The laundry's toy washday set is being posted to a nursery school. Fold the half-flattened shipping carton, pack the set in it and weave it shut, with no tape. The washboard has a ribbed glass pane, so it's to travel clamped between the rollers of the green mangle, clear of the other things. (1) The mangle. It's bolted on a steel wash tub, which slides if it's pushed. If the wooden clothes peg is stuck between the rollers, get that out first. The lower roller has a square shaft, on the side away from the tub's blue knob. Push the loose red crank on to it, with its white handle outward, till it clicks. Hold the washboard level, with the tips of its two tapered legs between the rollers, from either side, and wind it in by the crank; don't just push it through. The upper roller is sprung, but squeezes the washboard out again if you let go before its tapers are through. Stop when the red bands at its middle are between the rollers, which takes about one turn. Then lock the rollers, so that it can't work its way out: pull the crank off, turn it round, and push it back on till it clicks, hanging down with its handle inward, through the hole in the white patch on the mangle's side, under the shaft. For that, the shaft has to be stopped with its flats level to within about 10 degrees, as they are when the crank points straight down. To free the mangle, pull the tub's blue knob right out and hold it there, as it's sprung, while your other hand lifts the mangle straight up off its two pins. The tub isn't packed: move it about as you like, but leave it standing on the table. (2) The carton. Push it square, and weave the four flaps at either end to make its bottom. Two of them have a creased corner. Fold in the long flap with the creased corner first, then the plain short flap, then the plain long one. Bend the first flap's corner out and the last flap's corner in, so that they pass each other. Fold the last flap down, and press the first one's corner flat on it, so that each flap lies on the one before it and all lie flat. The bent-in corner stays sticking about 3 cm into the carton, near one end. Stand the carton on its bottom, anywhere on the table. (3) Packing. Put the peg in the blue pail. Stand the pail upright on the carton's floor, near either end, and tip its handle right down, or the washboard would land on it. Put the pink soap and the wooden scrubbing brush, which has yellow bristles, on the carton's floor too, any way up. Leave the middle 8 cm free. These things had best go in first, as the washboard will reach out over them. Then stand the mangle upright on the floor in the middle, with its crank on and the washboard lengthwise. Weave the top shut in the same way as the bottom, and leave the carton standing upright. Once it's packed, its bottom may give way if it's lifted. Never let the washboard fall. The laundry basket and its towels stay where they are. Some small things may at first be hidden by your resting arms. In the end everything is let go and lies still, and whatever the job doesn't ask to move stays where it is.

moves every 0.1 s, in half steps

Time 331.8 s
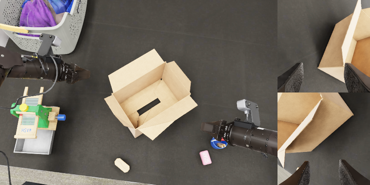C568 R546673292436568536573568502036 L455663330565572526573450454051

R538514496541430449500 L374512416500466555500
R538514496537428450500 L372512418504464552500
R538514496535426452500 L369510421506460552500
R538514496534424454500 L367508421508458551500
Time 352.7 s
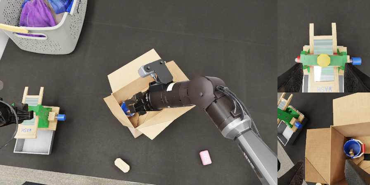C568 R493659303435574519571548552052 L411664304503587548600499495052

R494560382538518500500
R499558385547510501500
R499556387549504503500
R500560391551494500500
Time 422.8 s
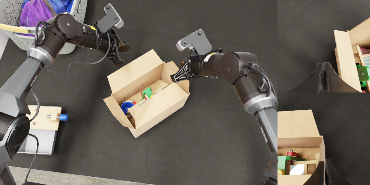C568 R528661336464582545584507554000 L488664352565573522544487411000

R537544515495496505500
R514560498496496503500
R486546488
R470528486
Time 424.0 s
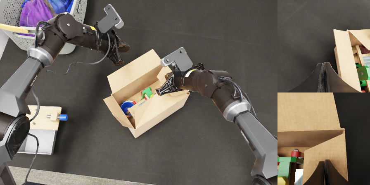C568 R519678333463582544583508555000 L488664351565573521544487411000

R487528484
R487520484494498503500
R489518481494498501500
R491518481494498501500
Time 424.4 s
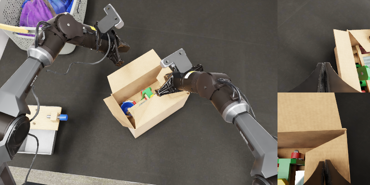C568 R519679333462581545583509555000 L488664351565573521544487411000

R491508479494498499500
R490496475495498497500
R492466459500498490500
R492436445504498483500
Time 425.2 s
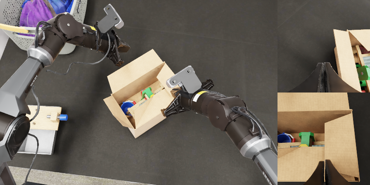C568 R524668314463579549583504556000 L488664351565573521544487411000

R556480378514502524500
R557478380516502526500
R557478380516502526500
R554478378514500526500
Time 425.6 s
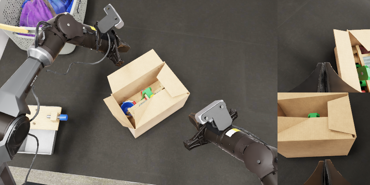C568 R535665295455568557584510554000 L488664351565573521544487411000

R531486414509498519500
R505494453504496512500
R493498481501496506500
R492498487
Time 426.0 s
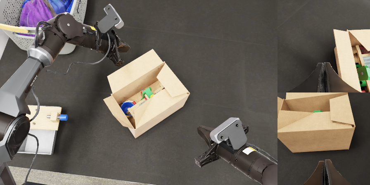C568 R538663288451564559583512555000 L488664351565573521544487411000

R494500487
R492500487
R492502487
R492502487
R492502487
R492502487
R492502487
R492502489
R493500491
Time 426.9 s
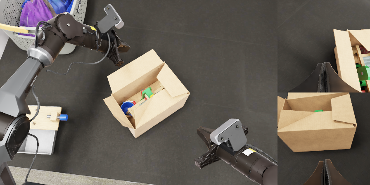C568 R538663287450564559582513555000 L488664351565573521544487411000

R495500495
R497500494
R497500494
R497500496
R497500496
R497500496
R497500496
R497500496
R497500496
R497500496
R497500496
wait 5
R508526513495508495500 L502518498
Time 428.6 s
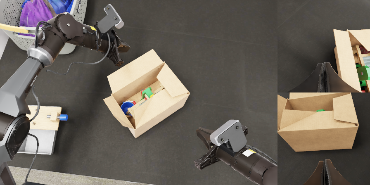C568 R537663286450564558582514556000 L488664351565573521544486411000

R518552528492516487500 L501538496
R526572538489522481500 L504550497
R525558533493518483500 L505534503
R522558535499516480500 L507536495
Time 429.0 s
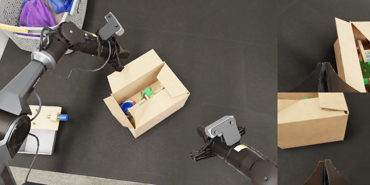C568 R540673290460570559588511546000 L488672350564574520545484412000

R517564542504516475500 L512544486504500501500
R513550534505512479500 L512532486
R505550536509510480500 L517512477505500503500
R498554539513506482500 L521498466505502503500
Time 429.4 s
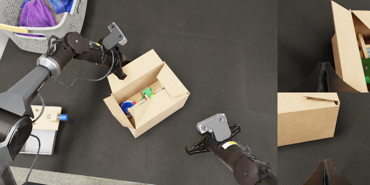C568 R542681294470573562591503541000 L489679346563575519546483413000

R484558543518504483500 L526474460
R476556544520502485500 L532458455
R453544534525492494500 L538460456501502504500
R433534522529484502500 L540466459501500508500
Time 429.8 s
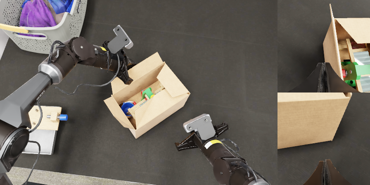C568 R537692300477569568591492539000 L494673340563575521547485413000

R417528515529478506500 L538470468501498508500
R409520500524476512500 L536474472504496514500
R409514488521474517500 L535478474507494519500
R408512478517472520500 L535482474508492523500
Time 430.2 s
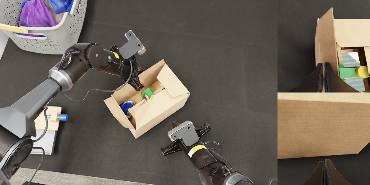C568 R526697300467561572587491548000 L499672335557580521549487414000

R433506484512478514500 L524484484509494517500
R432506478509478517500 L522496483507492521500
R427508471507476519500 L523510476508490527500
R428510468505476519500 L522514474506490525500
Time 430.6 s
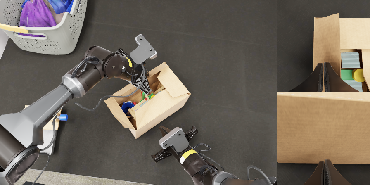C568 R515699297454555570582496557000 L502672333545585526555497417000

R443510482504482514500 L522534472506494523500
R457512498503490510500 L520550475503494522500
R465516511505494505500 L515550481502498516500
R465514522505494505500 L510548488501500508500
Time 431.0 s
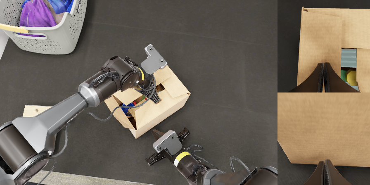C568 R509703295448553567579500561000 L505678329533590529559504419000

R472506518505496503500 L505532495
R479498511505496503500 L504524497
R484494504505496503500 L504518497
R488494502505496503500 L502518498
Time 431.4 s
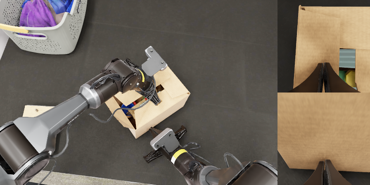C568 R507705297448552567579500562000 L506679328533589530559505420000

R488494502505496503500 L499508494503502504500
R488494502505496503500 L495498491503502506500
R488494502505496503500 L483474482505500507500
R488494502505496503500 L472450474507498509500
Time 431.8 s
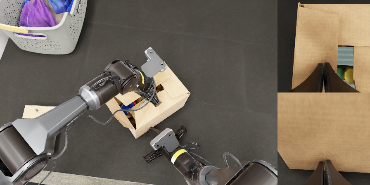C568 R507705297447552567579500562000 L505679327532590530560505420000

R488494502 L470440476509498509500
R490496502 L461438470511498506500
R490496500 L453446459511498506500
R490494500 L460462464509498507500
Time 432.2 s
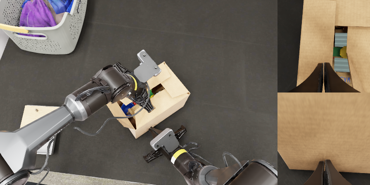C568 R507705297447551567579500562000 L498670320527590533561510422000

R490494502 L457474460507500507500
R490494502 L452480453505500507500
R490494500 L452484453505500507500
R490494500 L463500459507500505500
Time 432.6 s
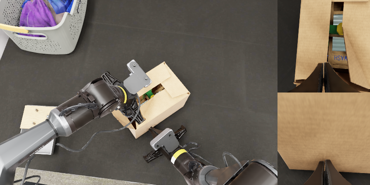C568 R507705297447551567579500562000 L491669312523591534562513422000

R490494502 L471518466507500503500
R490494500 L487538480506502501500
R490494500 L501544494508502499500
R490494500 L509530505508504497500
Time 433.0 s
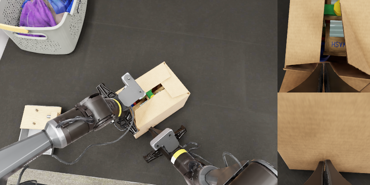C568 R507705297447551567579500562000 L487676307521592534562514423000

R490494502 L509516509508504497500
R490494500 L509506509508504499500
R490494502 L507500509506504499500
R490496502 L517496504506504499500
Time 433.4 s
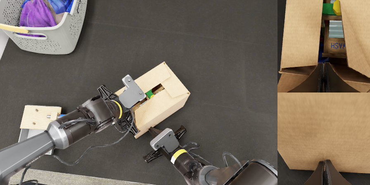C568 R507705297447551567579500562000 L487678307522591534562514423000

R490494502 L526492496506504499500
R492494501 L537488490506502499500
R492494501 L543482489506502499500
R492496501 L543480487506502499500
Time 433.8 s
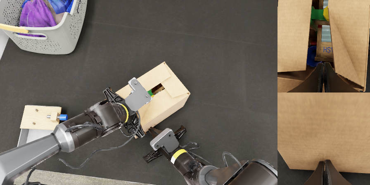C568 R507705297447551567579500562000 L492677305522591535562514423000

R492494501 L544480485
R492494501 L546484483
R492494501 L546488481
R492494501 L542490483
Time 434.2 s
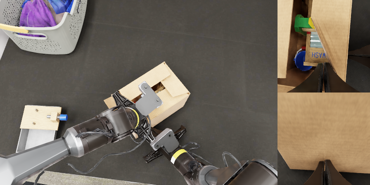C568 R507705297447551567578500562000 L498675302522591535562515423000

R492496501 L540492486
R492496501 L529490492504504499500
R492494501 L524490496506504497500
R494496501 L511488504506504497500
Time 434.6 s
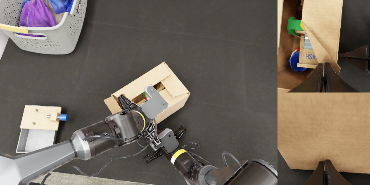C568 R507705297447551567578500562000 L501675300521591535562515423000

R494496501 L503488508506504497500
R494494501 L479482521506504497500
R494496501 L455474535504504497500
R494496501 L453450536504504497500
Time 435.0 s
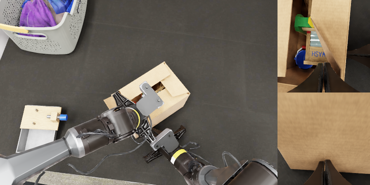C568 R506705297446551567578500562000 L497674303521591535562515423000

R494496501 L466436527506504497500
R494496501 L478432517506504499500
R494496503 L490446512506504497500
R494496503 L489460518503504495500
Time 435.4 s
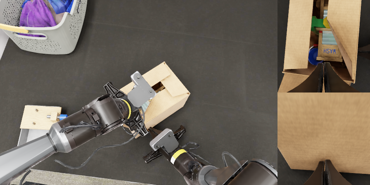C568 R506705297446551567578500562000 L493666305522591535562515423000

R496496501 L485468522503504495500
R496496501 L486470526503504493500
R496496503 L489470524505506493500
R496498501 L491470520505506493500
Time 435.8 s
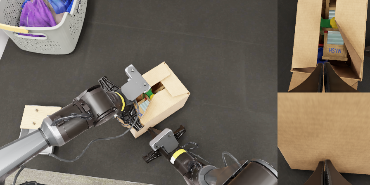C568 R506704297446551567578500563000 L490664308523591534562513422000

R496496503 L495472519505504495500
R496496503 L495472519505504495500
R496498503 L495472519505504495500
R496498503 L495474517505504495500
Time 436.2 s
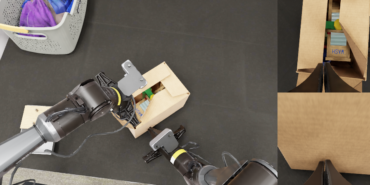C568 R506704297446551567578500563000 L489663310525591534561512422000

R496496503 L498478512505504495500
R498498500 L499480508505502495500
R498498500 L501482508506502497500
R498496502 L501482508506502497500
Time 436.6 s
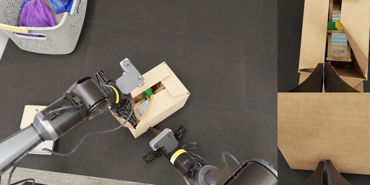C568 R506704297446551567578500563000 L488662310526591533561511422000

R498498500 L501484508506502497500
R498496502 L501484508506502497500
R498498502 L503484508506502497500
L503484506506502497500
L503484506506502497500
R498496502 L503484506506504497500
L503484508506504497500
L503484508506502497500
L501482508506502497500
L501482508506502497500
L501484508506502497500
L503484508506502497500
L503482508506502497500
L503482508506502497500
L503484506506502497500
L503484506506502499500
L501484506506502499500
L501484508506502499500
L501484508506502497500
L501484508506502497500
L501484508506502499500
L520496541508502497500
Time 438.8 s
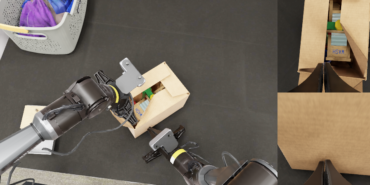C568 R506704297446550567578500563000 L488662311526591533561511422000

L538506575508502497500
L540530577506502497500
L535548559506504497500
L528558536506504497500
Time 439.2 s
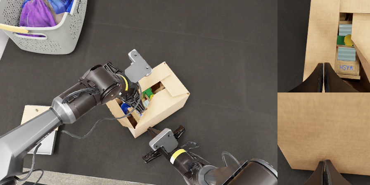C568 R506704297446550567578500563000 L493669320526591533561511422000

L526558526508504497500
L519558517506502497500
L514558512506502499500
L509544509506502499500
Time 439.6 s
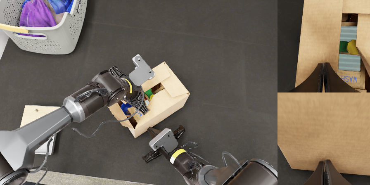C568 R506704297446550567578500563000 L496677322528590534561511422000

L507540507
L505530503
L503522504
L500506498
